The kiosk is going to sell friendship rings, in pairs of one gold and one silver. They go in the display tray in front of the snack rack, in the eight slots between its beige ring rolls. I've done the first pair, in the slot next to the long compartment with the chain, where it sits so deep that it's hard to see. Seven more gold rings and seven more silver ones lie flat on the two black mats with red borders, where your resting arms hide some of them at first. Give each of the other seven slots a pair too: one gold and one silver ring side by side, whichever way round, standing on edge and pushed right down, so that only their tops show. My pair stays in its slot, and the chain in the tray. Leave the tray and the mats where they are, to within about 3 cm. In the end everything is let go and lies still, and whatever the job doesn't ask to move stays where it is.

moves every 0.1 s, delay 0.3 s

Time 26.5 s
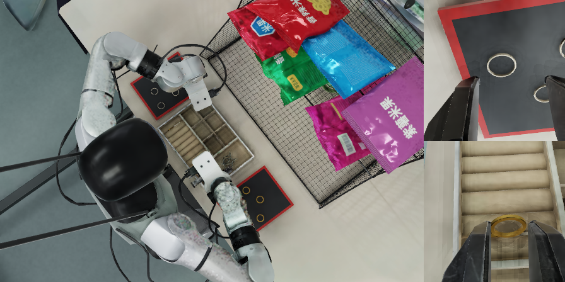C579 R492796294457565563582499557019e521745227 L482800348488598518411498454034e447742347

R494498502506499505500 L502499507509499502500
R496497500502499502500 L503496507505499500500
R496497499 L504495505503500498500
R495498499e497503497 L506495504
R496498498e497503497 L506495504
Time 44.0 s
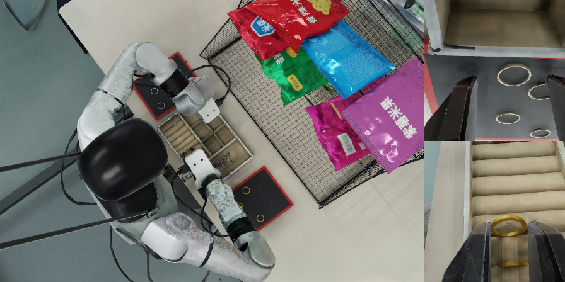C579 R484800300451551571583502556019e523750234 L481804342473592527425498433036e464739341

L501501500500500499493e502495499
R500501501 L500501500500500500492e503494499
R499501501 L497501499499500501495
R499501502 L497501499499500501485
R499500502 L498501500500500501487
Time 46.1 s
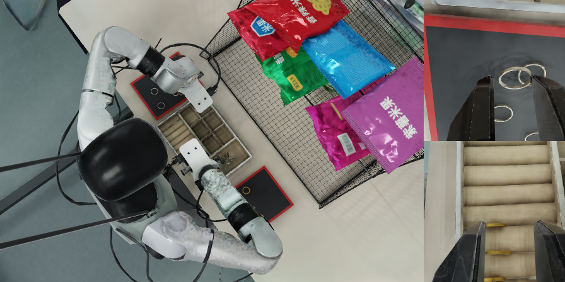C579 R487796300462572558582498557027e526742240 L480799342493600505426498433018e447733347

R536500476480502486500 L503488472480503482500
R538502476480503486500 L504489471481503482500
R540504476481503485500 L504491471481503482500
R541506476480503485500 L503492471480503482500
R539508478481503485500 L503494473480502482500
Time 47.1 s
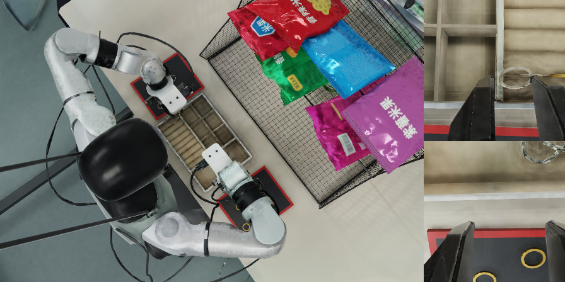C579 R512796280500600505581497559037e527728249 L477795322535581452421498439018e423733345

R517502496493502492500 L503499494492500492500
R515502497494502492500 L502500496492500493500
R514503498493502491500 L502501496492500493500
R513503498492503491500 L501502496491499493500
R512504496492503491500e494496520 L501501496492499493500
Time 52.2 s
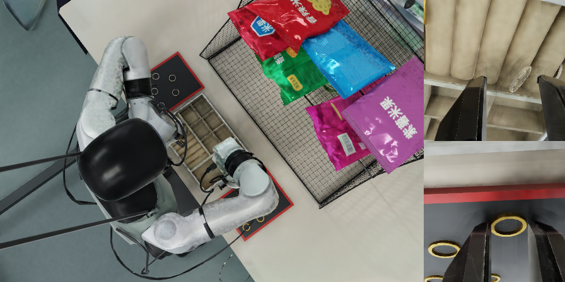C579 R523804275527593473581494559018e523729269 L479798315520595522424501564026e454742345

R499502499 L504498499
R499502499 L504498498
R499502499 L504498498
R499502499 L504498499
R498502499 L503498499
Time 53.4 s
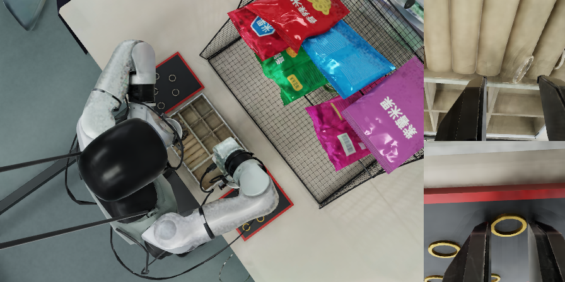C579 R523804275527593473581494559018e523729269 L481798315525593528428499569027e458742344

R499502499 L496505504496503505500
R499502499 L496504504497502505500
R499502499 L496503503497501505500
R499502499 L497502501498501503500
R499502499 L498502502
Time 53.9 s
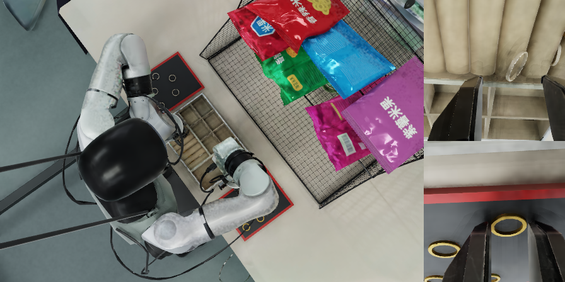C579 R523804275527593473581494559018e523729269 L480798317523595522432499573030e454738346

R499502499 L498501501
R499502499 L498501502
R499502499 L498501502
R499502499 L499501501
R499502499
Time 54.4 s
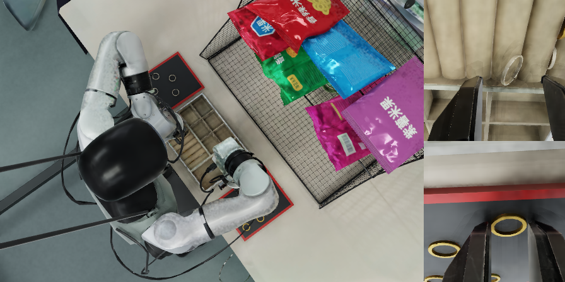C579 R523804275527593473581494559018e523729269 L480799317521596519433499575030e452737346

R499502499
R499502499
R499502499 L499500500500500500492
R499502499 L499500501500500500492
R499502499 L499500501500500500491
R499502499 L498500501500500500495
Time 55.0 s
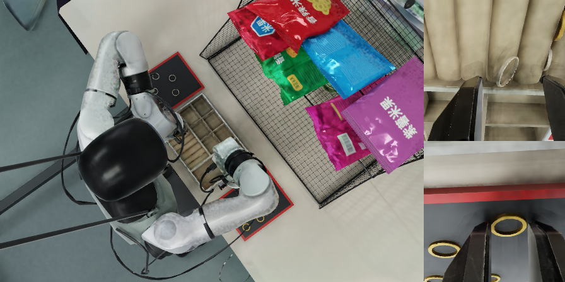C579 R523804275527593473581494559018e523729269 L479799318520596520433499574029e452737346

R499502499 L498500500500500500493
R499502499 L499499500500500500495
R499502499 L500499500500500500494
R499502499
R499502499 L500499500500500500495
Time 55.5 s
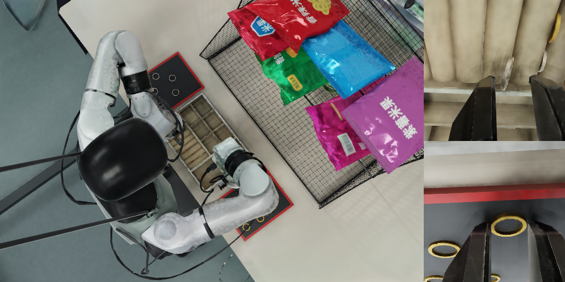C579 R523804275527593473581494559018e523729269 L479799318519596520432499574016e451737347

R499502499
R499502499
R499502499
R498502499
R499502499
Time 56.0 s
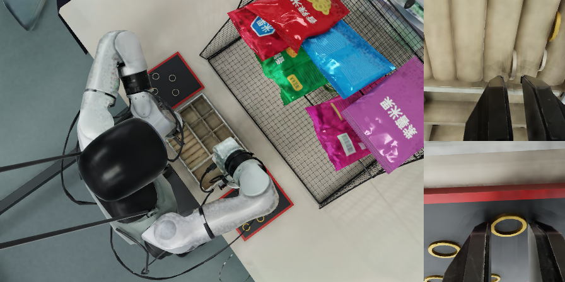C579 R523804275527593473581494559018e523729269 L479799318520596520433499574008e451737347

R499502499
R499502499
R499502499
R499502499
R499502499
R499502499
R499502499
R499502499
R499502499
R499502499
R499502499
R499498499 L499499501501496500500
R499495499 L499497502501491500500
R497493500505500505500 L499496505501484500500
R496492502510500508500 L499495508501480500500
R492491507516499512500 L498495512501478500529
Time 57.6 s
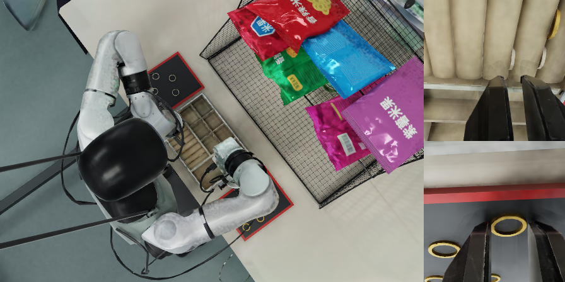C579 R523804275527593473581494559018e523729268 L479798318519596521431498572008e451737347

R487489511518497514500 L497495515501477500529
R481487515519497514500 L496497519502476500516
R476486518519496514500 L496498522502475500500
R470487521520497515500 L496499526502475500500
R468487524520497515500 L496500527502475500500e492493502
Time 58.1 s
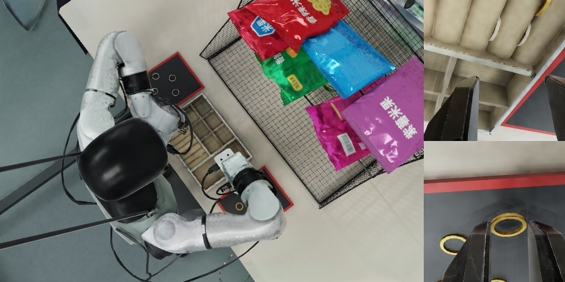C579 R521800275513599491583494555018e526724257 L478796323513595528413497548035e451738347

R464488526520497515500 L496501528502475500500e493493501
R462489526519498515500 L496503529502475499500
R474492518513499510500 L496503520501483500500
R473493519513499510500 L498503519501484499500
R470494521515499511500 L498504522502482499500
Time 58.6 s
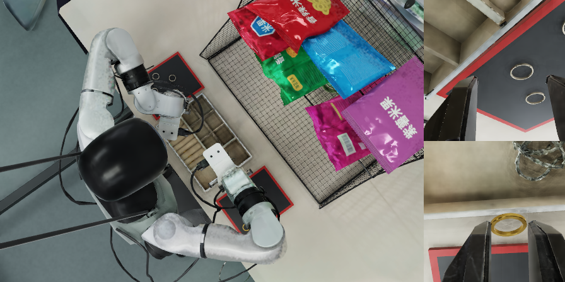C579 R509796284491598520583496555018e526723246 L476796334501594533401496513036e447736347

R475495517512499509500 L499503518502485499500
R475496518514499510500 L500503518502484499500
R473498519515499511500 L499504519502482499500
R477498516513498509500 L499504516502484499500e503499500
R481497516514498508500 L500503514502485499500e505499499
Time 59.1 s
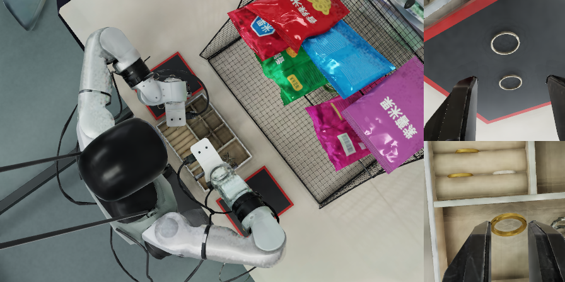C579 R498794292477589538584498554018e527727244 L474797343492594534401496489036e445737348

R482499514514498508500 L498504512501485500500
R482500514513498508500 L498505513501484500500
R489498510509499505500 L500503509501489499500
R491499508509499505500 L502502507502490499500
R491501506509499506500 L501502506502490499500
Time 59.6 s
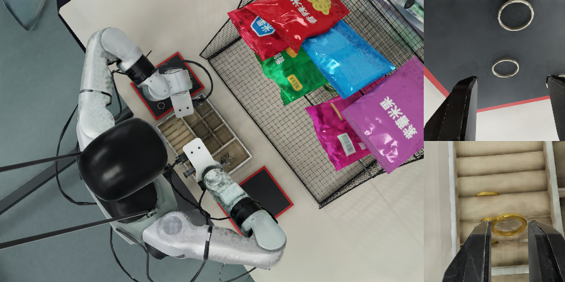C579 R489795297465577554584500554018e527734243 L473799348484593533406496466036e445737348

R491502506510499506500 L501503507502489499500
R490500506510498506500 L500502507501489499500
R491499505508498505500 L501501505501491499500
R492499504510498507500 L501501505501491499500
R492501504512498509500 L501502504502489500500
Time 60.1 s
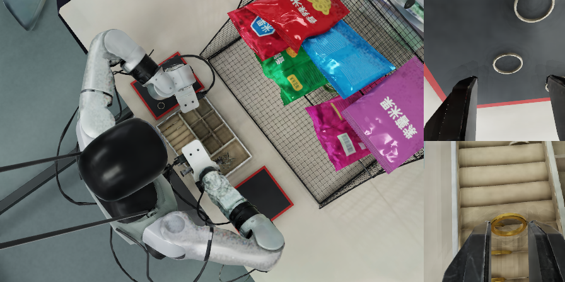C579 R486797300461567563585500553018e527740242 L473800351480593532411497454036e446739348

R493500503510498507500 L501502504501491500500
R495497503506498503500e497509494 L501501503501495499500
R495495501503498502500e498504496 L500500503
R496496501 L501499503
R497496500 L501499502
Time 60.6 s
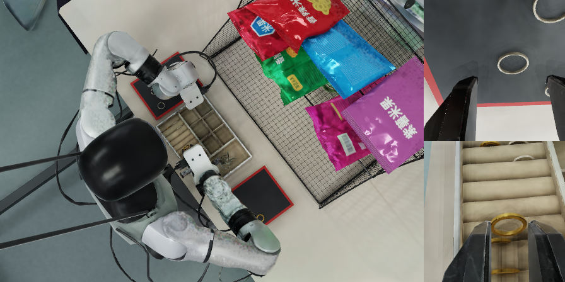C579 R484799302454554571585501553018e525746240 L473801352477593530418498442036e448740347

R497497500
R497497500
R498498500
R498499499
hold
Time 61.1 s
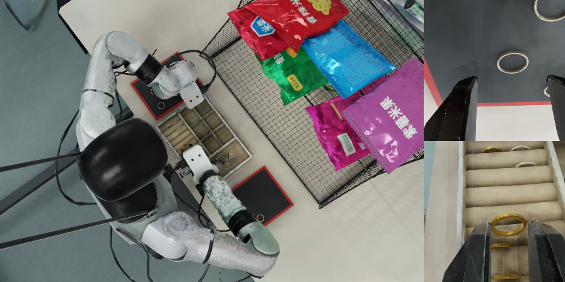C579 R484798302453552572584501554018e525747239 L473801352476593529419498441036e448740347

hold
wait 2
R499504501 L500503501
R497507501 L499506501
R497509502 L500507502
R499508501 L501506501
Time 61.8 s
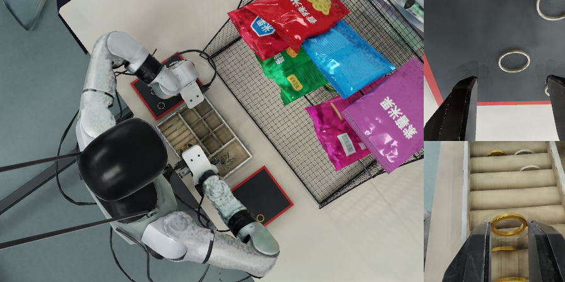C579 R483798302452551571584501555018e525747239 L473801352476593529420498441036e448741347

R500508501 L502506501
R499505501 L502505500
R499505502 L502503500
R499505501 L502501500
R499505501
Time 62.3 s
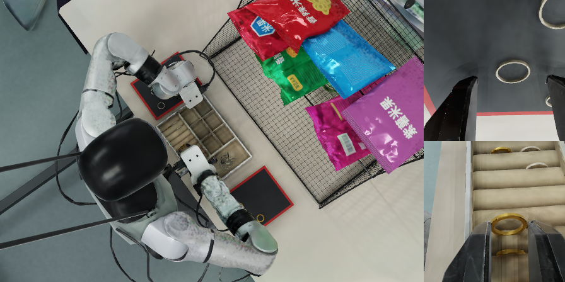C579 R482800303452550572584501555018e524749239 L472804353476593529420498440036e447742347

R500504500
R500503501
R499503501 L501501500500501500477
R499502501 L501501500500501500477
R498502501 L501501500500501500487
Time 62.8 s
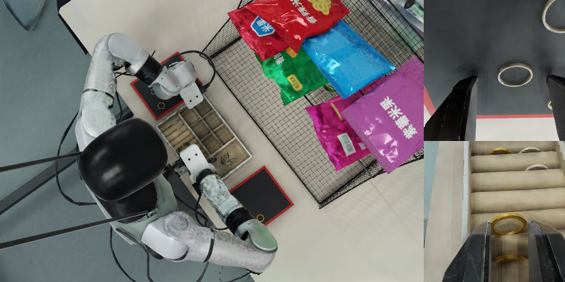C579 R481800304452550572584501555018e524750240 L472804353476593529420498440036e448743347

R498502501 L501501500501501500495
R498502501 L501501500501501500495
R498502501 L501501500500501500495
R498501501 L500501500500501500505
R499502500
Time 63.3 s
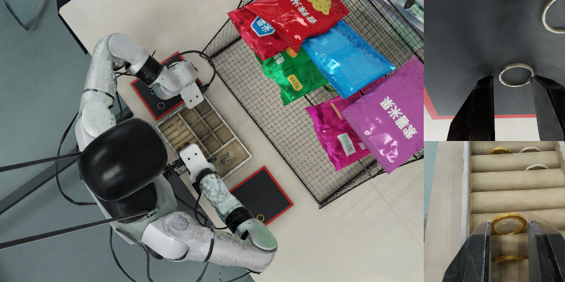C579 R481801304453551572584501555018e524750241 L472804353476593529420498440018e448743347

R499502500
hold
hold
hold
hold
hold
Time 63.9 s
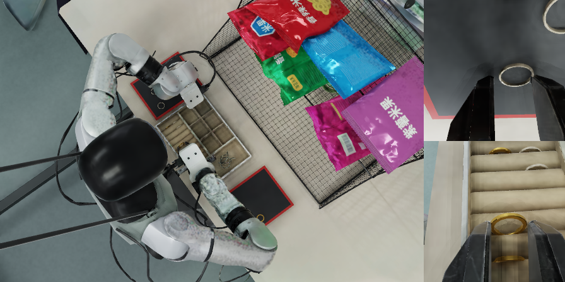C579 R481801304452551572584501555018e524750241 L472804353476592529420498440018e448743347

R500501500499500499514 L500497500
R500501499499500499506 L501494500
R498498498496500498500 L500493499497501498500
R497495497493499496500 L499493499494500496500
R501494496491500494500 L500492494488499492500
R505493494490501493500 L501491490484500489500
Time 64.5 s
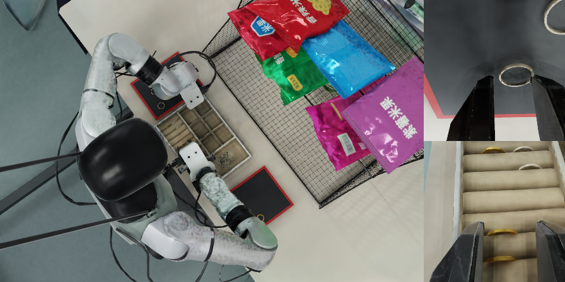C579 R482801305454552572584500554025e525750242 L473803353477593530419499441018e447742347

R513493490486501490500 L504489485482500487500
R517491485483501488500 L507487480480501485500
R524492478481501486511 L508486475479501485500
R528493472481502486511 L508485473479501484500
R520497480487502491506 L508489479486502489500
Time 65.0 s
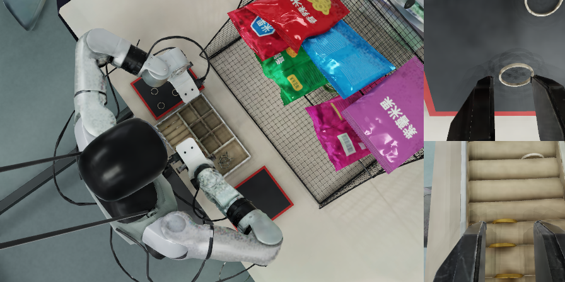C579 R482798303458565563583499556024e527744245 L472801352487598515420499440018e438740348

R519498480489501493500 L507491480488501490500
R525498478488501492500 L506492478487500490500
R528497478489501491500 L504492478486500491500
R527500475488501492500 L505492477486500490500
R529501474488501491500 L505493475486500490500
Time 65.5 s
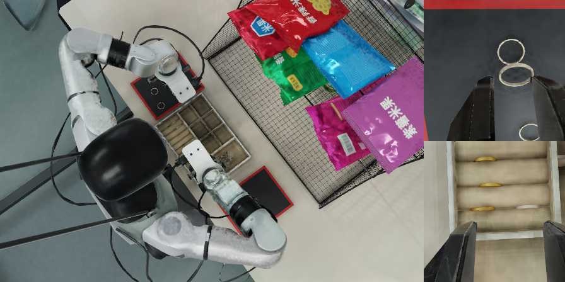C579 R493795292473586544583497556034e527731243 L474796342507599489419499441018e429737347

R533501474488500490500 L504493475486500490500
R533502473488500489500 L506493475486501490500
R535502473488501489500 L506495475486500490500
R535503474488501489500 L505496475486500490500
R536504474487501488500 L504497476485500489500
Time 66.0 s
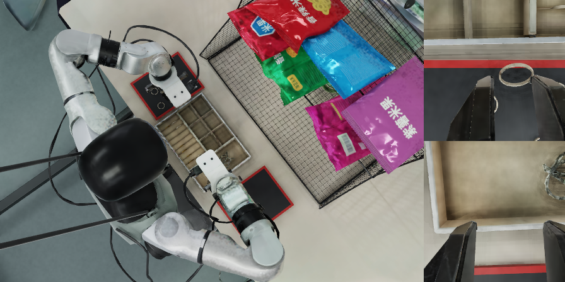C579 R504795282483595528583498556034e525725238 L475795334519594472419499441018e424736346

R537505473487501487500 L505497476484500489500
R533505477489501488500e499503496 L505497480486499490500
R531505479489501489500 L504499483486499490500
R528505483489501489500 L503501484486500491500
R527504486490501489500 L503501486487499491500
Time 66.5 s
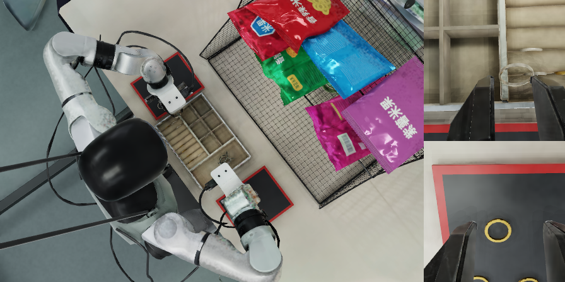C579 R517796268499600506582497558034e524723235 L477795323534581452419500442018e421737345

R519503489493501492500 L502500490490499494500
R517503490493502492500 L501500492490499495500
R514504492492501492500 L501500493490499495500
R514504493492501492500 L500501493491499495500
R512502493494502493500 L500500494492499495500
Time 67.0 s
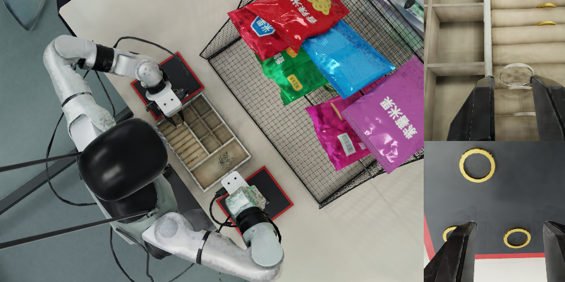C579 R526799261511599491581496559034e525724238 L479796318543568440419500442018e420741344

R512502495495502493500 L500500495493500496500
R511502495494502493500 L500501496492500496500
R511503496494502492500 L500502496491500496500
R510502496495502493500 L499501496492499496500
R508500498497502495500 L499499498495499498500
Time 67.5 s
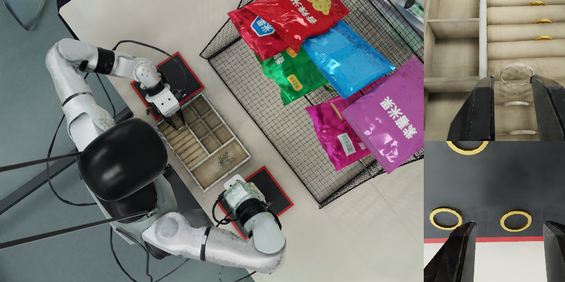C579 R529801258520596479580496560034e526727243 L479797315548558434419501442018e420745344

R507499500499502497500 L499498499497499500500
R505499501 L500498498
R504499501 L500498498
R503499501 L500498498e497503498
R503499501 L500498498
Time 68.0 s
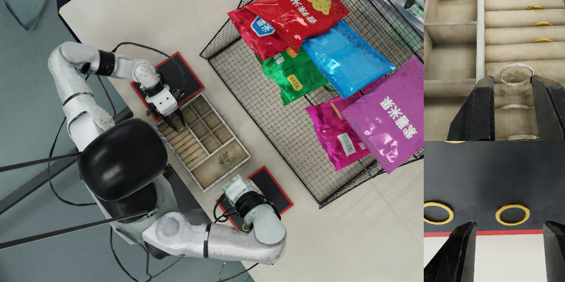C579 R531802257525593473580496560034e527729246 L479798315550552431419501442018e420748343

R503499501 L501498500
R502500501 L501498501
hold
hold
hold
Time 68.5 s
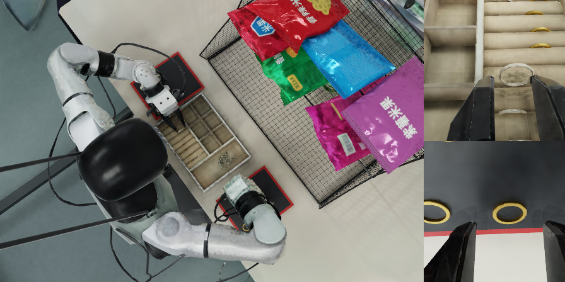C579 R531801257525593473581495559034e527729246 L479798314550551430419499441018e420748343

hold
hold
R500503500 L498504500
R499505500 L497508500
R499506500 L497509500
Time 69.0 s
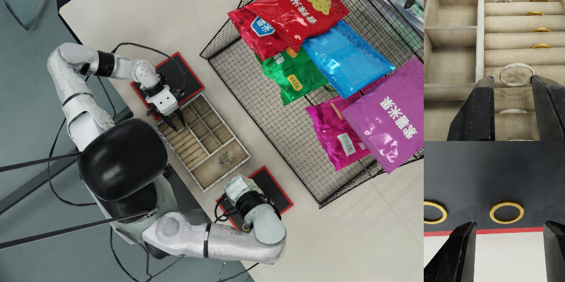C579 R532801257526593473581495559034e527729246 L479798314550551430419499441018e420748343

R499506500 L497508499
R499506500 L498508499
R499505501 L499506498
R499503501e500497506 L500505497
R499503501e500495506 L499505497
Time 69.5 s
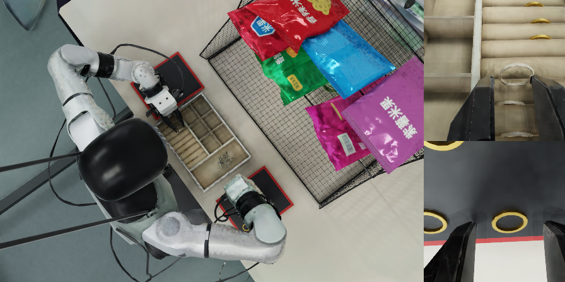C579 R531803257526593473581495558034e527731247 L479800315551550430419499441018e420750343

R499503499 L500505496
R499502499 L500505496
R499502499 L499505496
R499502499500499500479 L499505497
R499502500500499500479 L499504497
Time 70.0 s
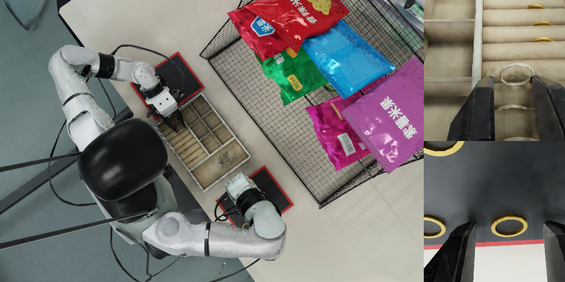C579 R532804257526593472581494558035e527730248 L479800314551550430419500441018e420750342

R499502501501499500488 L500502498
R498502500501499501495 L500502497
R499502500501499501495e500496504 L500502497
R499502500500499500495e500496504 L500502498
R498502500500500501505 L500502498
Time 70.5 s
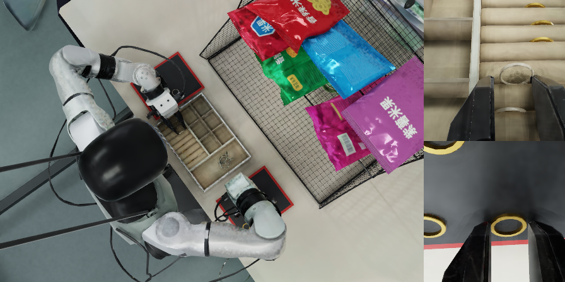C579 R532804257527592472581494558019e527730248 L479800313551550430419499441018e420751342

R498502499 L499502498
R498502499 L499501498
R498502499 L499501498
R498502499
R498502500
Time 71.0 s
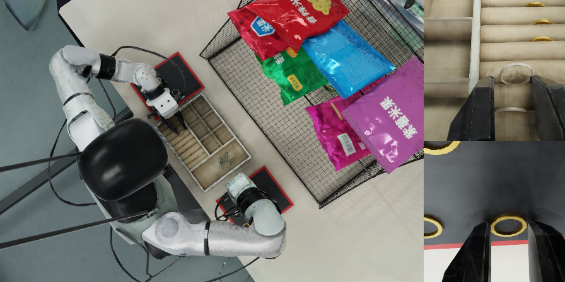C579 R532804257527592473580493559018e527729249 L479801313550551430419499441018e420751343

R498502499
R498498499 L499501499500501500514
R498495499 L499501499500501500505
R496493502505500504500 L500496500503500502500
R494492503509500508500 L501493502507499504500
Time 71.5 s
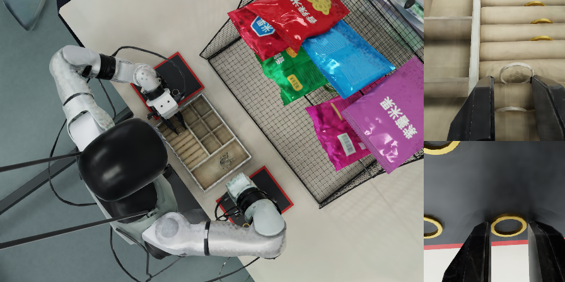C579 R532804257527592473581493559018e527729249 L480801313551551430419499441018e420751343

R489491509515499512500 L501491502512500508500
R483490515517498514500 L501492502515500511500
R475489521518497514500 L500491506517500513500
R470488526518497515500 L498490508518500514500
R478492519512497510500 L498493507512499510500
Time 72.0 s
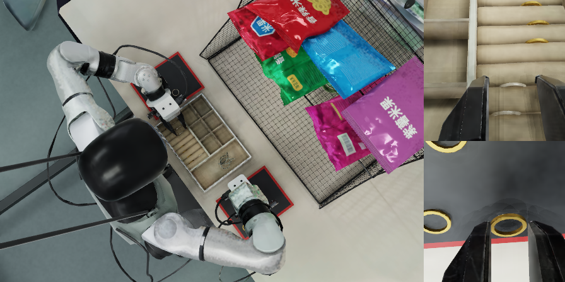C579 R530801258519597484583493556018e526724242 L479799313547558434419499442024e420747343

R477492521511498509500 L497493509510498509513
R473492524512499509500 L497492514511498509513
R472492525512500510500 L498490516512499509507
R471493526512500510500 L497493517512499510500
R469493528513500510500 L496495520512499510500
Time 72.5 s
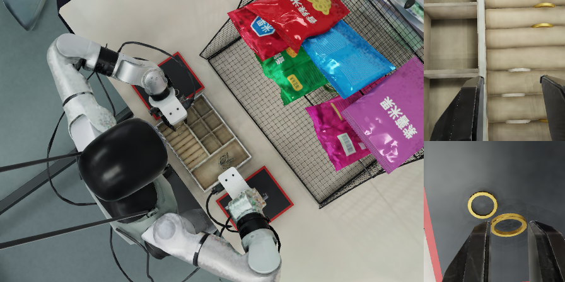C579 R520797268500600508582495556018e523721234 L479795316534580451419500442032e422740345

R467493529513499510500 L497496522512499509500
R467494529513499510500 L497498525513499509500
R467495530513499511500 L497501525514499510500
R468496529513500511500 L497502526514499510500
R468496530514500511500 L497505527515498510500
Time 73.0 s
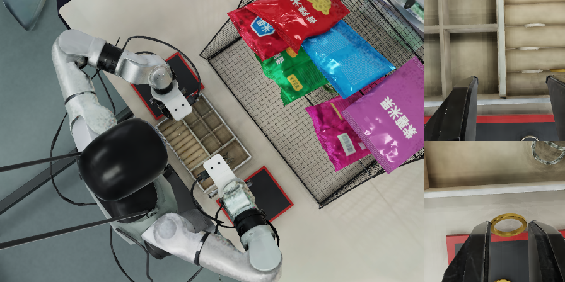C579 R508794279487595527583496555018e524722236 L478792324522592466419498442036e426737346

R468497531515500511500 L497507528515498510500
R472497528514500509500 L498507525514498509500
R475499527514501509500 L498508524514498509500
R479499524514501509500 L499509521514498509500
R481499522513500508500 L499509518513499508500
